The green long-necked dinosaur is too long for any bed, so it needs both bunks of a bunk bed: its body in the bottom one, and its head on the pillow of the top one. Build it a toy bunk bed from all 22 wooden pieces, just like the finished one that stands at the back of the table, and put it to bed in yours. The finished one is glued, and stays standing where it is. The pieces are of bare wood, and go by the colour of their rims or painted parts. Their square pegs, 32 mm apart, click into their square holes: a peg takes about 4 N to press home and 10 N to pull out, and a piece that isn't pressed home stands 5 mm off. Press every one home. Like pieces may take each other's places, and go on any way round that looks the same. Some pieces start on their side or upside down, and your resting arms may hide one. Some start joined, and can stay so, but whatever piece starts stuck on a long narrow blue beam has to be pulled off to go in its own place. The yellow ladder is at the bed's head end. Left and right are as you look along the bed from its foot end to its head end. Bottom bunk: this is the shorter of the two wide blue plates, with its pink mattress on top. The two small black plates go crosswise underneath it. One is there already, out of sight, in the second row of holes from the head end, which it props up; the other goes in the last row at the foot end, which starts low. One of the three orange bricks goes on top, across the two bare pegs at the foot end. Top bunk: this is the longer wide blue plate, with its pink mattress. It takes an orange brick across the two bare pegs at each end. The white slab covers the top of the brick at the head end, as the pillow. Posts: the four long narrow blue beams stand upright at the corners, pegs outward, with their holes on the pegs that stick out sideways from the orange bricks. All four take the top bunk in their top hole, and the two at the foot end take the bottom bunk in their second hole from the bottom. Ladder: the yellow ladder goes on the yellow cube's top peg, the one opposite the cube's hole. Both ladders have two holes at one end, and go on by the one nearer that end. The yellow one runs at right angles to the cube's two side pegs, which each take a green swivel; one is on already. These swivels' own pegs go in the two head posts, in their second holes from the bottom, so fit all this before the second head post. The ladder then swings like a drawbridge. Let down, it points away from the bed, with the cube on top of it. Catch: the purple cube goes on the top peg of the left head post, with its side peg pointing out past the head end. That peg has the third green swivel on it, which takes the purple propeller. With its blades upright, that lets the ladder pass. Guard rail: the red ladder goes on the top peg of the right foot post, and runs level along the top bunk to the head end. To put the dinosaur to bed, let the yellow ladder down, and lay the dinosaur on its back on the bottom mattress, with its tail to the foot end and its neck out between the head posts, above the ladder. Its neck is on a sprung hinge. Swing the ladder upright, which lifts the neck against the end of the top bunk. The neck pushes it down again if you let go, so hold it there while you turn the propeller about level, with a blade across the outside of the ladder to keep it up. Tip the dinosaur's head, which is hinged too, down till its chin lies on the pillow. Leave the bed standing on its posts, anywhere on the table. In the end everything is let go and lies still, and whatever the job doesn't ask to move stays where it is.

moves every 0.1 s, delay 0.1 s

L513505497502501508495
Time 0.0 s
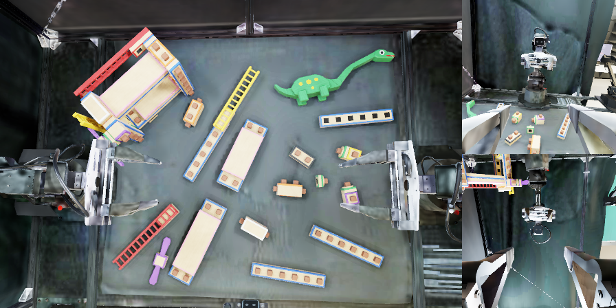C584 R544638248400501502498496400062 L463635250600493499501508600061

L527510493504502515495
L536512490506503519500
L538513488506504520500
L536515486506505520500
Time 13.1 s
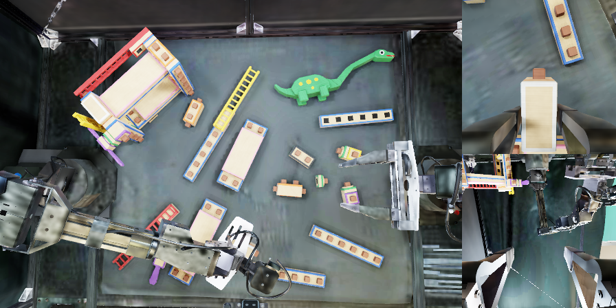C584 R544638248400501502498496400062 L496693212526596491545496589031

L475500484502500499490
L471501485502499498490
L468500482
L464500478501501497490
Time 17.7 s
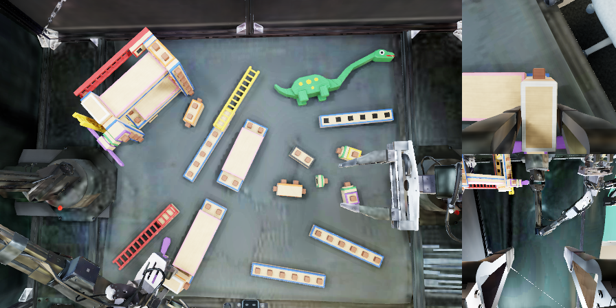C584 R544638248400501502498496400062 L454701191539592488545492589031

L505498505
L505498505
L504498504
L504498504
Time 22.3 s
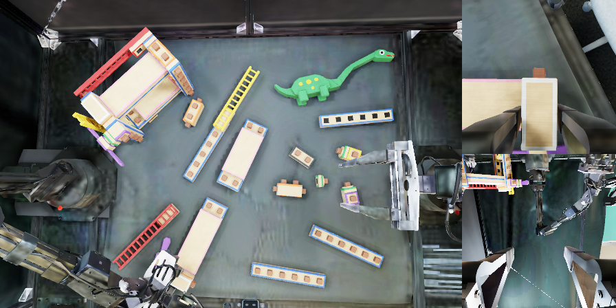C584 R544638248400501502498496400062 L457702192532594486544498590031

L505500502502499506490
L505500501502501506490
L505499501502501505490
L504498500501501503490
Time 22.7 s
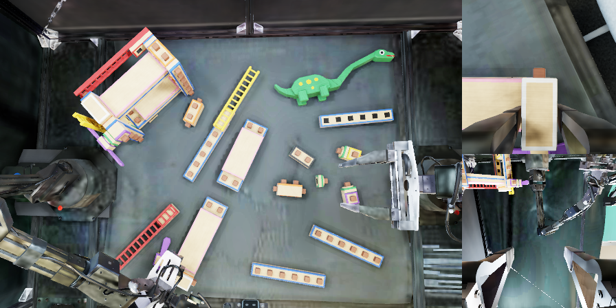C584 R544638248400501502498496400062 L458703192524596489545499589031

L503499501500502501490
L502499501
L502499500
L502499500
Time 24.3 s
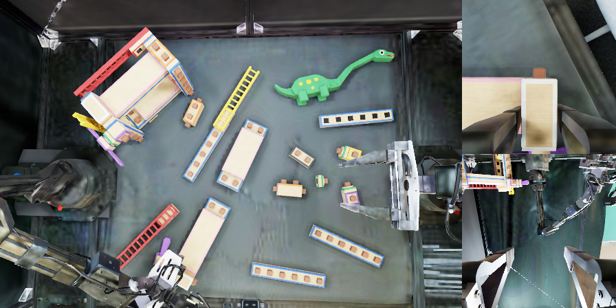C584 R544638248400501502498496400062 L458705192527595488547497588031

L490512510501499507490
L490512509499499505490
L490512509500499502490
L490512510503499499490
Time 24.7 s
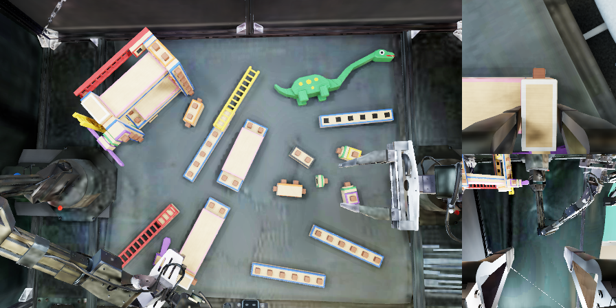C584 R544638248400501502498496400062 L458705192525596486547500588031

L490513509505499501490
L490512509507499504490
L490513509505499506490
L491512509504499506490
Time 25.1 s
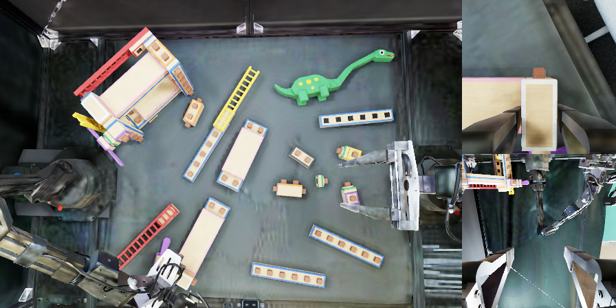C584 R544638248400501502498496400062 L458705192528595487547498588031

L496504504501499502490
L502496499498499499490
L501497500
hold
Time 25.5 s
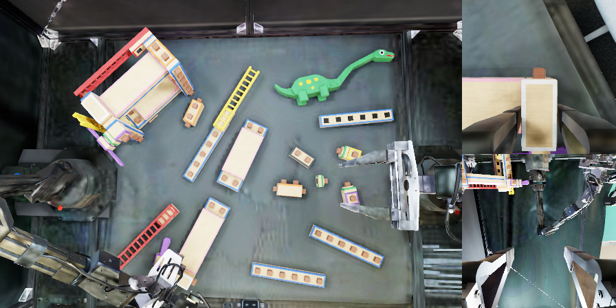C584 R544638248400501502498496400062 L458704192528595486547499588031

hold
L498501502
L498500501
L499500502
L498500501
L498501501
R493509494499498493500 L498501501501500501524
R486519489499496485500 L497501502501500501524
R482522485499494481500 L494487504501500500520
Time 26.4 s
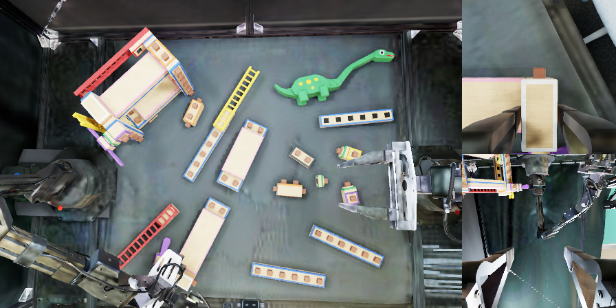C584 R543641248400507501499495400062 L458704192528595486547499588042

R483521484499494481500 L491471505
R488512489499496487500 L492471503
R489512490499496487500 L491468502
R489515489499496485500 L490463501
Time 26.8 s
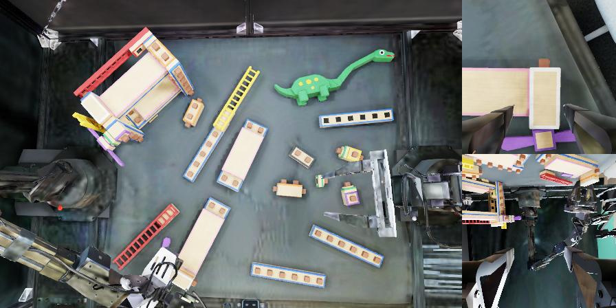C584 R538650243405530495503494400062 L456697195527596488546498589053

R492511491499497488500 L492468500
R492513490499497487500 L496480498
R491516488499497485500 L498490497
R491520486500497481500 L499494496
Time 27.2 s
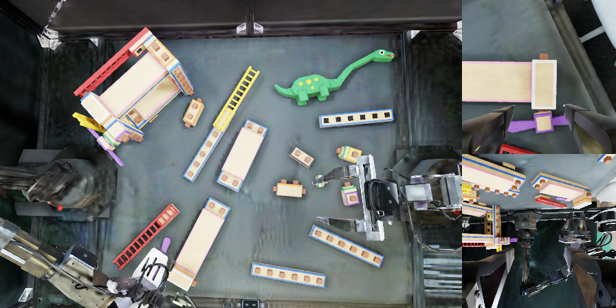C584 R535658240413548492505493400062 L454690196527596488546498589053

R492520487501498480500 L500494496
R493520488502498480500 L499495496
R494520490502498480500 L500494496
R495519490502499481500 L499496497
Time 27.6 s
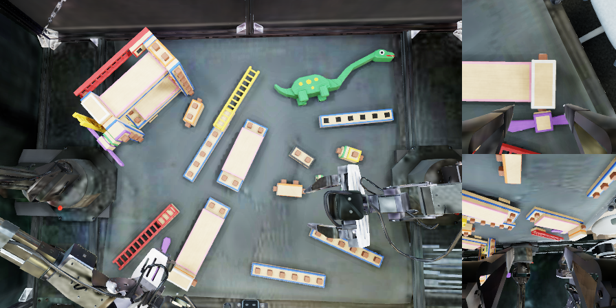C584 R533668236429570491506494400062 L454690195527595487546499589053

R496519490502500481500 L500497498
R496518489502500481500
R496518490503500480500
R496518489503500480500
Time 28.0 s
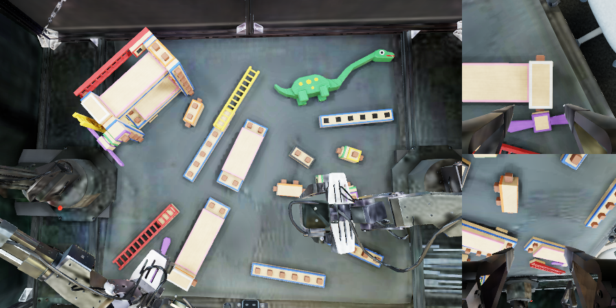C584 R533677233450587494504495400062 L454689194528595487547499588053

R495518488502500480500
R494519487502501481500
R493520485502501481500
R494521483502501481500
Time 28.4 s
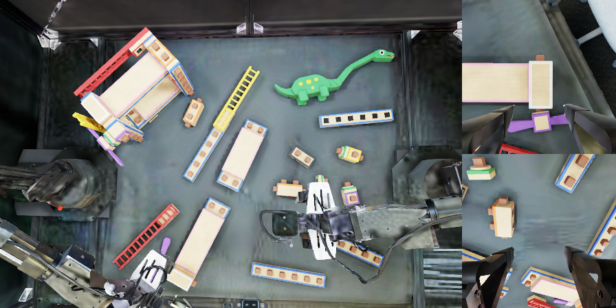C584 R532687229475597498502499400062 L454689194528595487547499588053

R495519484502501482500
R496511489501501488500
R496508492500500494500
R496506494500500497500
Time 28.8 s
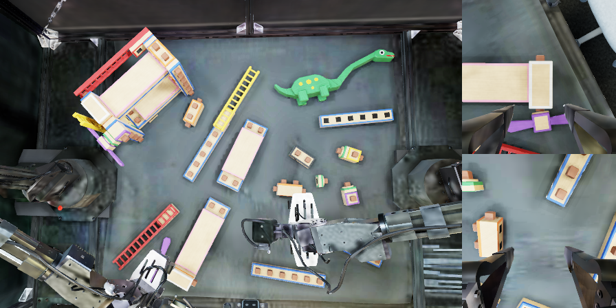C584 R531695225494600501501501400062 L454689194528595487547499588053

R497505494500501498500
R497503494500500499500
R497501495500500499500
R496500496
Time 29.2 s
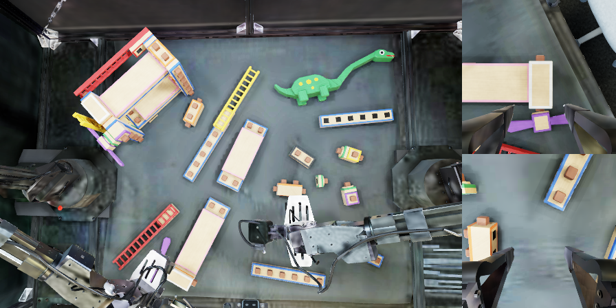C584 R532700224499600502501502400062 L453689194528595487547499588053

R496499496500500500500
R496498496
R497498496500500500500
R497495496
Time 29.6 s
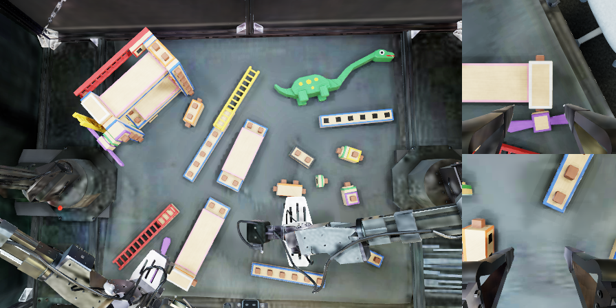C584 R532703224502600502501502400062 L453689194528595487547499588053

R496493497
R496491497
R496490497499500503500
R496491498499500503500
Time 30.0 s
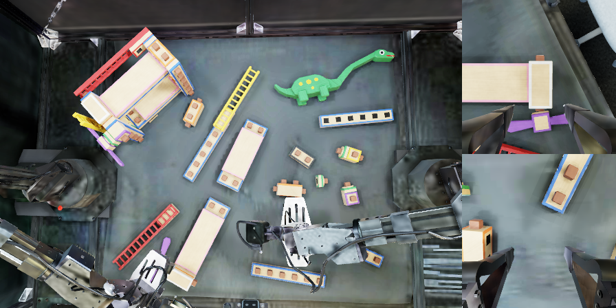C584 R532704223503600502501502400062 L453689194528595487547499588053

R496491498499500503500
R497491498
R497492498
R498494499
R499497499
hold
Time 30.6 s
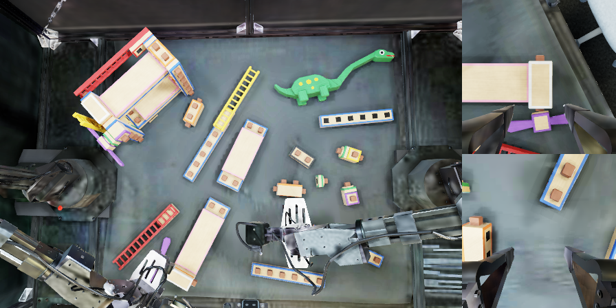C584 R531702223501600502501502400062 L453689194528595487547499588053

hold
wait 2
R500508501
R500514501
R502517501
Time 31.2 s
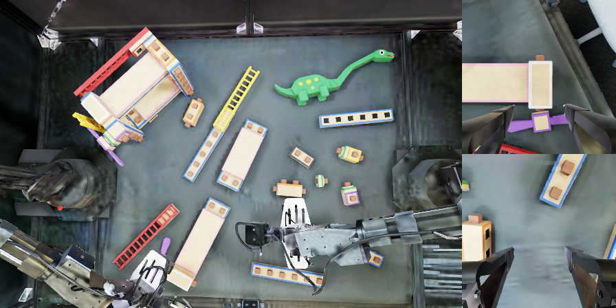C584 R530702222499600501501501400062 L453689194528595487547499588053

R505517502
R506517502
R506517502501501497500
R506517502501501497500
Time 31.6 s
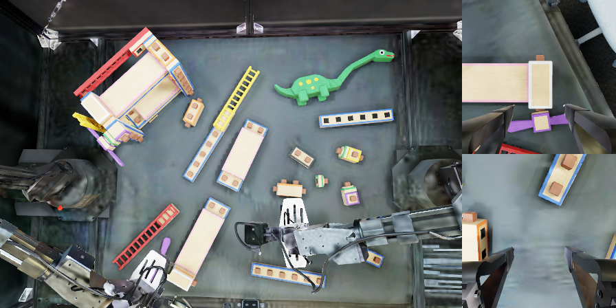C584 R529705222498600501500501400062 L453689194528595487547499588053

R506517502
R507517502
R507518502501500497500
R506514502
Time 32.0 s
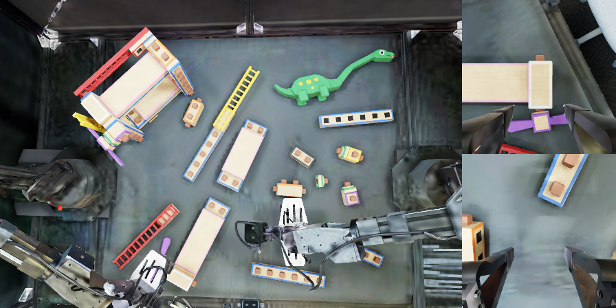C584 R529708222498600501500501400062 L453689194528595487547499588053

R506511502
R507509502501500497500
R507508502
R507508502
R506508502
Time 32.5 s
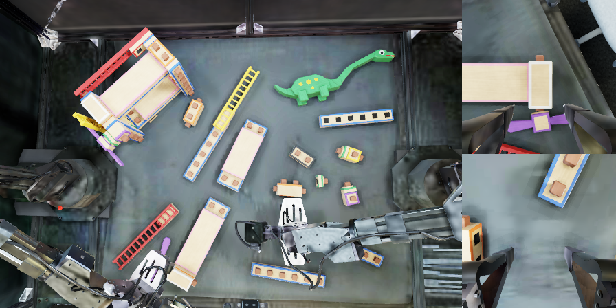C584 R530709222499600501500501400062 L453689194528595487547499588053

R505507501
R503504501
R502502500
hold
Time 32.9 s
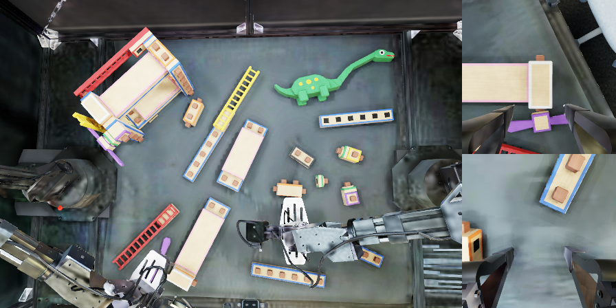C584 R531710223501600502500502400062 L453689194528595487547499588053

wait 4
R499501500
R499503500
R500504500
R500504500
R500505500
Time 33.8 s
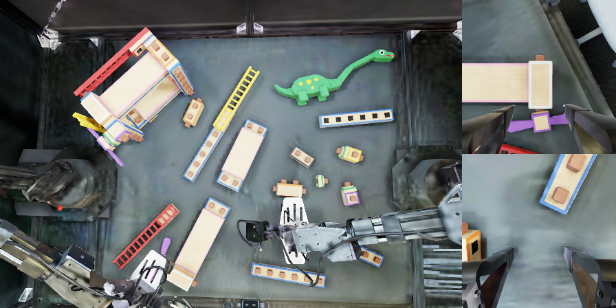C584 R531712223501600502500502400062 L453689194528595487547499588053

R500505500
R500505500
R500505500
R500500500
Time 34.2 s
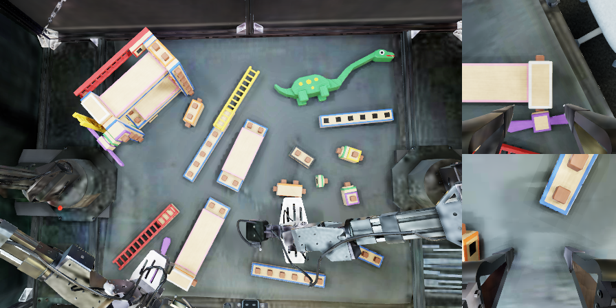C584 R531713223500600502500502400062 L453689194528595487547499588053

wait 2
R500499500
R500498500
R500497500
R499496500
R499496500
R499496499
R498496499
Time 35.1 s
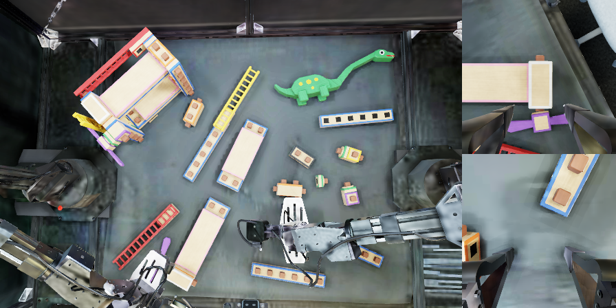C584 R531713223502600502500502400062 L453689194528595487547499588053

R497496499
R498487499
R497479499
R498467499
R499460499500498503500
R504457499500495504500 L512502507499496501508
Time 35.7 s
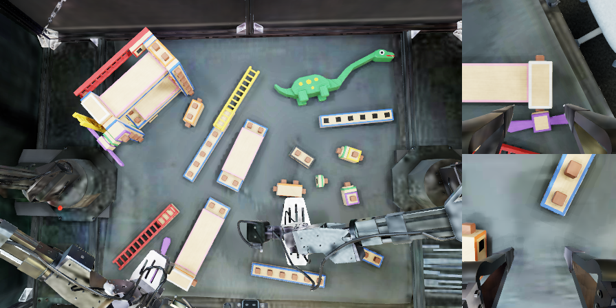C584 R532706223502600502500502400062 L453689194528595487547499588053

R509456499500493505500 L525502514498492502508
R510461500500493505500 L530503517498490503505
R515464501501492504500 L531504519498489503500
R520466503502492504500 L529505519498490502500
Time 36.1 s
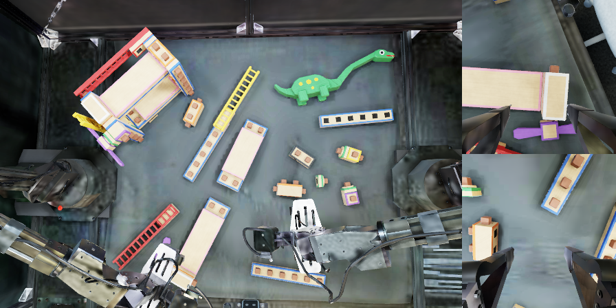C584 R535693223497600502507502400062 L460689198527595487539502592060

R523464504502491504500 L530505520498490502500
R517476503501493503500 L522504515499493502500
R518477504501493503500 L523503516498493501500
R521475506501493503500 L526504518498493501500
